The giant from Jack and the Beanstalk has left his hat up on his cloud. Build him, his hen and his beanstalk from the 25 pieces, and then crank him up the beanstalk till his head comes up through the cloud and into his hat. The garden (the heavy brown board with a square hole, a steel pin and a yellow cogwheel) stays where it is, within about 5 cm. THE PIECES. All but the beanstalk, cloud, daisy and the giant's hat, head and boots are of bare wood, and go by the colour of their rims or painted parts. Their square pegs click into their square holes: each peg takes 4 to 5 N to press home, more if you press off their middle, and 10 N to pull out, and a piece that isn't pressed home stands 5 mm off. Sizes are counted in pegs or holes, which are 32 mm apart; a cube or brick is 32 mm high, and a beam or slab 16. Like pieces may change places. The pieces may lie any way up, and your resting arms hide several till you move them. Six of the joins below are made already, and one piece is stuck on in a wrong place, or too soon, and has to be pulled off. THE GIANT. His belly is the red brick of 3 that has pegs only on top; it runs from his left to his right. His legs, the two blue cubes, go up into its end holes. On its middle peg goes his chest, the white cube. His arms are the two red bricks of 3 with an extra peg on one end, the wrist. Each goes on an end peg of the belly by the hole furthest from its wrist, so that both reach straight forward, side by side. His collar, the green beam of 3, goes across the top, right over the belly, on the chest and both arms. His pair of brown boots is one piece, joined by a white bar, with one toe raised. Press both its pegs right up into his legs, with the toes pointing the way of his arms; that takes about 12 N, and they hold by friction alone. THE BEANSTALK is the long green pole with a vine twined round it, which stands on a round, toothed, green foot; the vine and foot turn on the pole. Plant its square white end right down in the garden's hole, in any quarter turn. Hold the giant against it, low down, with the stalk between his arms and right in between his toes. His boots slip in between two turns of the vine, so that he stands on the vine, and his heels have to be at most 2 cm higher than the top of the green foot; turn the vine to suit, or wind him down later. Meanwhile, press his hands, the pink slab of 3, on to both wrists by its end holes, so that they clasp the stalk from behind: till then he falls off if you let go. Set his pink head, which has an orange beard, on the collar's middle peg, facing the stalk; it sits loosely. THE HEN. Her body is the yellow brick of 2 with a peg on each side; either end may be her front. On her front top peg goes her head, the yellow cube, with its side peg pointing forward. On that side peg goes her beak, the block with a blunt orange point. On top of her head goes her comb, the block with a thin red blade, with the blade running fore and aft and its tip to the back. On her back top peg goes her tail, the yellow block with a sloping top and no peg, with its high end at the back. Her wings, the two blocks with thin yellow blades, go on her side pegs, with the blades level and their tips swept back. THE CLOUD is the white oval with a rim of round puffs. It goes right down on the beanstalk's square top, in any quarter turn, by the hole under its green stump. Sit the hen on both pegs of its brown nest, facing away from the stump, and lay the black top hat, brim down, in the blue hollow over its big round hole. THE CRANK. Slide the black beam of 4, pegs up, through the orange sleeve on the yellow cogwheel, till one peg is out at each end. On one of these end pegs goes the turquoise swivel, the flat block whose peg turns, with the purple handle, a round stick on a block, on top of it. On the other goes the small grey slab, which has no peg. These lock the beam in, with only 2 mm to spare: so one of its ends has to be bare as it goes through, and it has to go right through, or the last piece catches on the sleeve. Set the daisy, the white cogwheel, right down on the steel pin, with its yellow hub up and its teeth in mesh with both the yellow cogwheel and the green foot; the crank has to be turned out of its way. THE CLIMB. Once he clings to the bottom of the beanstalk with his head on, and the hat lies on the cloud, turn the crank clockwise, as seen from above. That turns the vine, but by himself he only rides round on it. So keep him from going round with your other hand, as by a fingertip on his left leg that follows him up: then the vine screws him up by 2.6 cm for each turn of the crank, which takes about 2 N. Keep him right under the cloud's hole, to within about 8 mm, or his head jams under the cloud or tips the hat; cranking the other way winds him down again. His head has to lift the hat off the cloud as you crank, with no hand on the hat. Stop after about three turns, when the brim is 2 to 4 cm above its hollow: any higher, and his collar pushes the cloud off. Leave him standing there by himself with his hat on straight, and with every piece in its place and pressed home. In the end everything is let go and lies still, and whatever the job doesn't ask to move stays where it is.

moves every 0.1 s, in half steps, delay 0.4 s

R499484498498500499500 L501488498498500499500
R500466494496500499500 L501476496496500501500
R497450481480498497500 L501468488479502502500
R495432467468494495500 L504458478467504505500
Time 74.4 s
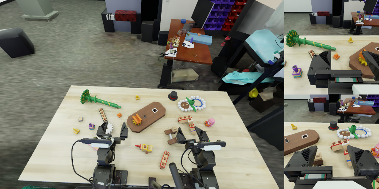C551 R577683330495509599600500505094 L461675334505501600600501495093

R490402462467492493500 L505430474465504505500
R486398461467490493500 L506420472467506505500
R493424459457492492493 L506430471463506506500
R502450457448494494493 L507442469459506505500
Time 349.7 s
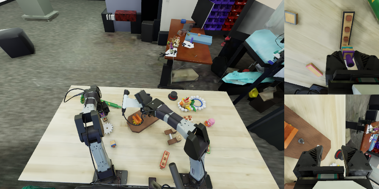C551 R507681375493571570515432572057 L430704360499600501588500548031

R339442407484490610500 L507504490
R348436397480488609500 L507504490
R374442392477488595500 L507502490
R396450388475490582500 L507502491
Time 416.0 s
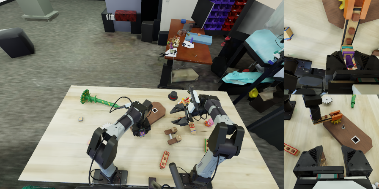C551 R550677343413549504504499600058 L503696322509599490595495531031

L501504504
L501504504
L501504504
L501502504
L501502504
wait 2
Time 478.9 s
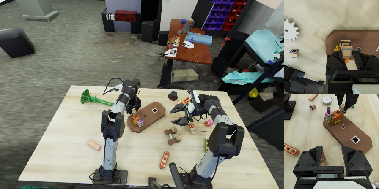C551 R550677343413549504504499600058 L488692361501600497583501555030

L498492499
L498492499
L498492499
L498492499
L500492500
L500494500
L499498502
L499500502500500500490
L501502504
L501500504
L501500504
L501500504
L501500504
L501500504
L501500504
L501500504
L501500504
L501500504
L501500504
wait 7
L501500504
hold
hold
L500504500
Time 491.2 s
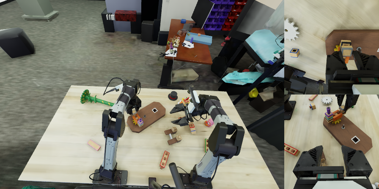C551 R550677343413549504504499600058 L488693361501600495584502555030

L497488510509504498490
L496492505507504498490
L495490503506502500490
L496484505509502498490
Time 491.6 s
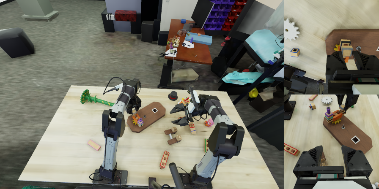C551 R550677343413549504504499600058 L488692362501600495584501554030

L496482507509500498490
L496482505509500498490
L496482505509500498490
L496482505509500498490
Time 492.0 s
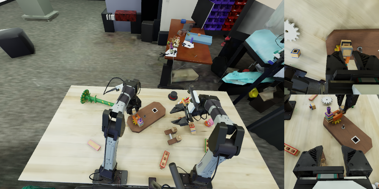C551 R550677343413549504504499600058 L488693361501600494585502553030

L496482505509500498490
L496482505509500498490
L496482505509500498490
L496482505509500498490
L496482505509498498490
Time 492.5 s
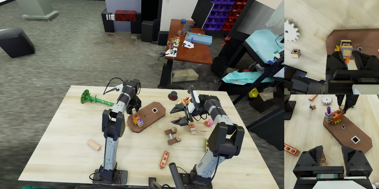C551 R550677343413549504504499600058 L488693361501600495585502553030

L496482505507498498490
L496482505507498498490
L496482505507498498490
L496482505507498498490
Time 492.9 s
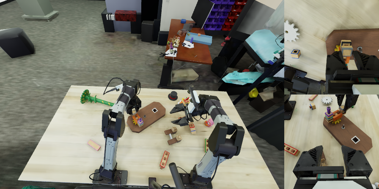C551 R550677343413549504504499600058 L488693361501600495585502552030

L496482505507498498490
L496482505507498498490
L496482505507498498490
L496482505506500500490
L498484506506500500490
L498484506506500500490
L498486506506500500490
L498486506506500500490
L498486506506500500490
L499486504506500500490
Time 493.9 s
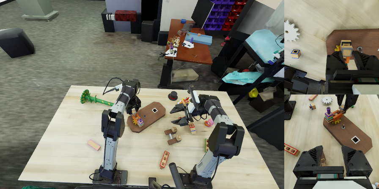C551 R550677343413549504504499600058 L488693361502600495585501553030

L499486504
L499488502
L499492504
L499494502
L499494502
L499498502
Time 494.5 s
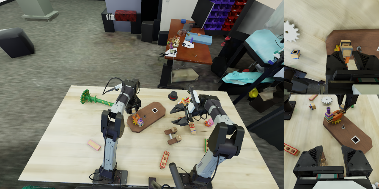C551 R550677343413549504504499600058 L487692362502600497585500553030

L499500504501500502490
L499502502
L499502504499500502490
L499502504
L499502504
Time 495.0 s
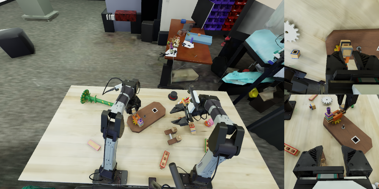C551 R550677343413549504504499600058 L487692362502600497585500553030

L499502504
L499502504
L499502504
L499502504
L499502504
L499502504
L499504502
L498506499
L498506499
L498506499
L498506499
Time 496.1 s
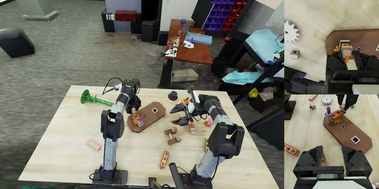C551 R550677343413549504504499600058 L488692362502600498585499553030

L498506499
L498508499
L498508499
L498508499
L498508499
L498508499
L498508499
L498508499
L499508498
L499508498
L499506498
L501504498
L501504498
L501504498
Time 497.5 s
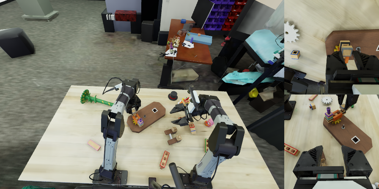C551 R550677343413549504504499600058 L487692362502600497585500553030

L501504498
L501504498
L501504498
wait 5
L501504498
L501506498
L501508498
L501510498498500501490
L501512498
L500516500496500501490
L500516500
L501514498
L502512501
L502512501
L502512501
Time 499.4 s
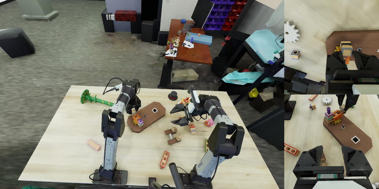C551 R550677343413549504504499600058 L487693362501600496585501553030

L502512501
L502512501
L502510501
L501508502
L500506500
L500504500
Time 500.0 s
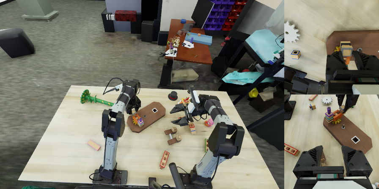C551 R550677343413549504504499600058 L487694362501600495585502553030

L502504501
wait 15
L498514501
L495524503501498502490
L494530500
L492528498499498504490
L491536495494498507490
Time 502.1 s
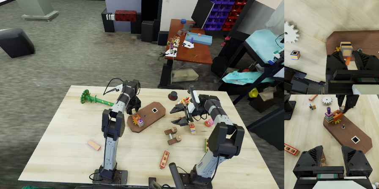C551 R550677343413549504504499600058 L487695362501600495585502553030

L489542495490498507490
L490542493490498507490
L490548493490498507490
L488552490487498509490
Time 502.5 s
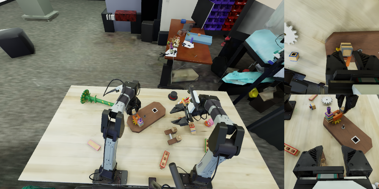C551 R550677343413549504504499600058 L487696362502600497585500553030

L488556490485498508490
L487560486483498510490
L485566486483498510490
L485570486483498510490
L485570486483498510490
L486568484480498511490
L486568482480498511490
L486568482480498511490
L485568486481498509490
L485568486481498509490
L487568486481498509490
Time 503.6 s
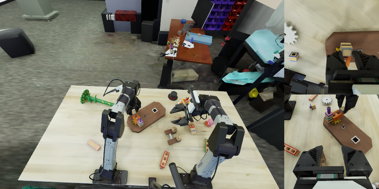C551 R550677343413549504504499600058 L487696362502600497585500553030

L485568486481498509490
L485568486481498509490
L485568486481498509490
L494534492490498506490
L500498500500500500490
L500496500
hold
L500496500500500500517
L500496500500500500517
L499496496498500501526
L498490493498500501511
L493476481495500503506
L487466471493500504500
L479446494502498509500
L474428520515496513500
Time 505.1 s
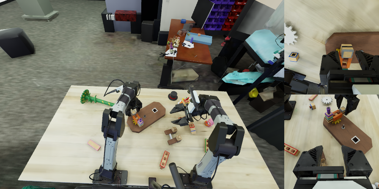C551 R550677343413549504504499600058 L487698362501600495585502553054

L460416545533492522500
L444416551544486529500
L427430525544478535500
L414428509552474537500
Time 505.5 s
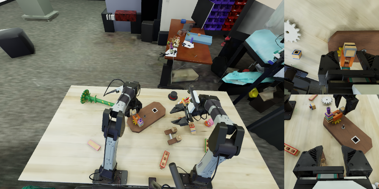C551 R550677343413549504504499600058 L486696361498600493585505553056

L410428487556470537500
L414426488561470534500
L421440492564470530509
L427458492565472529509
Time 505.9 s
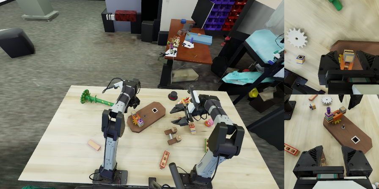C551 R550677343413549504504499600058 L479693366484599504581511558056

L429478486561472526516
L430484483561472526512
L432488477562474524517
L431490470560474523512
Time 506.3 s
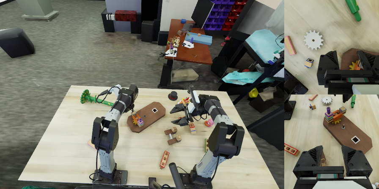C551 R550677343413549504504499600058 L465692358465592518571513569063

L438500454553478519511
L443506445546480515505
L459502453535486510500
L471494469528490506500
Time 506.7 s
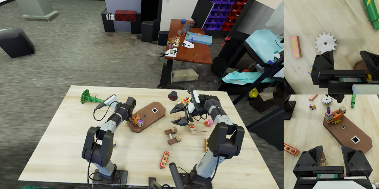C551 R550677343413549504504499600058 L454699348450582527561511578084

L486478498526494503500
L494470513525496501500
L499464518520498502500
L499462518518498501500
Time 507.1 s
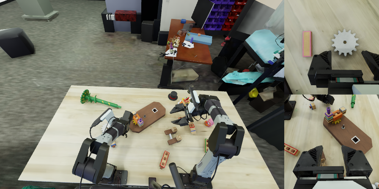C551 R550677343413549504504499600058 L445708334441575530554509583092

L498464514516498500500
L498464514516498500500
L498464514516498500500
L498464514516498500500
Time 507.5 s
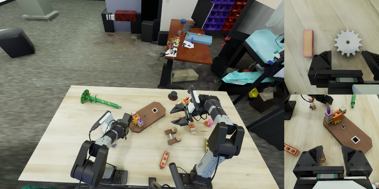C551 R550677343413549504504499600058 L444709333440573532553506584092

L498464514516498500500
L498464514516498500500
L497468512514498502500
L499478510510498503500
L500490506
L500494506
L501494504
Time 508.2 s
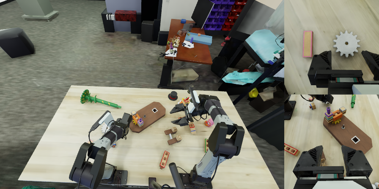C551 R550677343413549504504499600058 L444706334440572535553502585092

L501496504
L501496504
L501496504
L501496504
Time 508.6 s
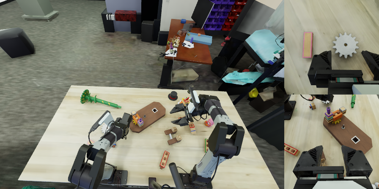C551 R550677343413549504504499600058 L444705334439570537552501585092

L501496504
L503496505
L503496505
L503496505
L501498504
L501498502
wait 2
L496506505
L491512510
L487518525503502497500
L486526534505506497500
L487530532503506497500
L489536518499506498500
L490538507494506498500
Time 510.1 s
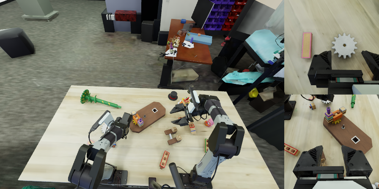C551 R550677343413549504504499600058 L444704336439570538552499585092

L488538499490504497500
L489538495488504497500
L493536494491504495500
L494536490488504497500
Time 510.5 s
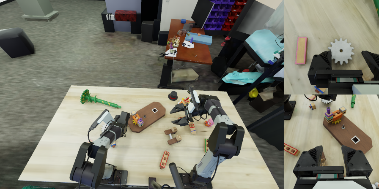C551 R550677343413549504504499600058 L441705341439568541552495585092

L494538486488502497500
L492538485487502496500
L494534486488502497500
L497530489491504495500
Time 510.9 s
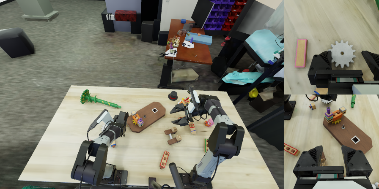C551 R550677343413549504504499600058 L439707341438567541552496585092

L501528490491504495500
L501528488491504495500
L501526490491502495500
L501526490491502495500
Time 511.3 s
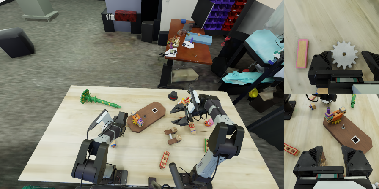C551 R550677343413549504504499600058 L438709341438568539552498586092

L501526488491502495500
L501524490493502494500
L501524490493502494500
L503524490493502494500
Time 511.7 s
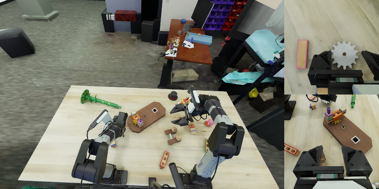C551 R550677343413549504504499600058 L438709341438568539552499585092

L503524490493502494500
L503524490493502494500
L503524490493502494500
L503524488493502494500
L501522490493502496500
L500516492494502498500
L501512496
L501510496
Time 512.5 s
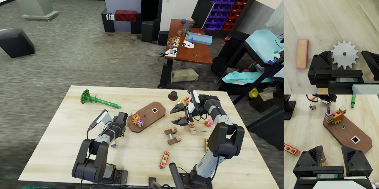C551 R550677343413549504504499600058 L438710341438568539552499585092

L501510496
L501510496
L501510496
L501510496
L501508496
L501504498
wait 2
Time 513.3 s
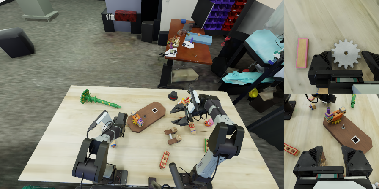C551 R550677343413549504504499600058 L438711340439570538552500585092

hold
hold
hold
hold
